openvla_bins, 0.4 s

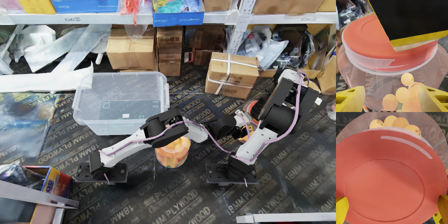R 430 -6 907, 1 50 86, -73 59 -34, 93. L 363 48 928, 87 -24 44, 44 78 -45, 55. Camera 1011, 0 -50 -86

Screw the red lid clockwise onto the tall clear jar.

128 127 128 127 127 128 254 126 119 108 130 136 124 179
